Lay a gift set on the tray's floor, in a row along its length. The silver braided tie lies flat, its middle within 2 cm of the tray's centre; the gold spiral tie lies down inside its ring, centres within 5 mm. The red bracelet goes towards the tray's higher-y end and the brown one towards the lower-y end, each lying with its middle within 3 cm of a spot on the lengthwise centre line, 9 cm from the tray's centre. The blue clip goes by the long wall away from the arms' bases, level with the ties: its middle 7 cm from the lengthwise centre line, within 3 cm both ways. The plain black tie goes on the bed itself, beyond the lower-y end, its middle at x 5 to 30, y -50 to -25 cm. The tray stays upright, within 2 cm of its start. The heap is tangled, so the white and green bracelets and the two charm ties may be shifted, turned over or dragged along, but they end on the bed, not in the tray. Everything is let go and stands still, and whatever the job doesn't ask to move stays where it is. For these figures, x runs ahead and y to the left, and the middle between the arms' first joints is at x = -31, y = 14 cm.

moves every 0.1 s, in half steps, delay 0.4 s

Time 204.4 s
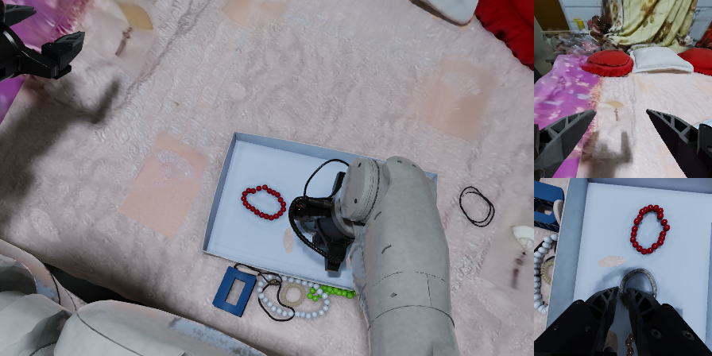C572 R519735301474596505517500599015e530628232 L425678364539556573588500453078e367632244

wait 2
R505476498
R511454495
R517436479
R513430461
R501450440499472498500
R490470430499444498500
R481490425499438498500
R480500428500442500500
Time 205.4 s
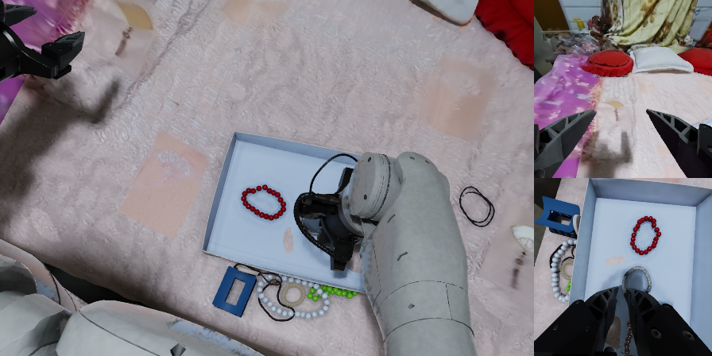C572 R520727299474596505517500598015e533625228 L425678364539556573588500453078e367632244

R477512431498464501500
R482520436497488499500
R485520452
R490516465
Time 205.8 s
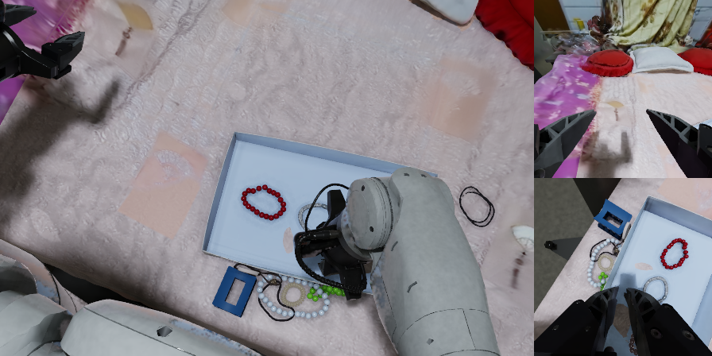C572 R519720286475597496482499598015e539616221 L425678364539556573588500453078e367632244

R495508485
R500502491
R501500497
hold
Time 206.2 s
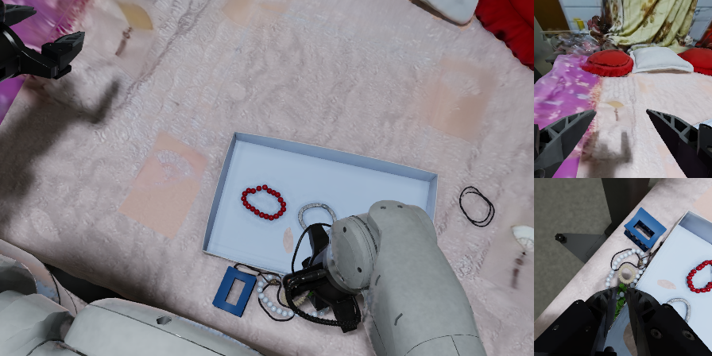C572 R515723275475597493471500596015e540614217 L425678364539556573588500453078e367632244

R494516496500504500500
R486534493500508500500
R478544490500510500500
R478542490501512502500
R483532492499508503500
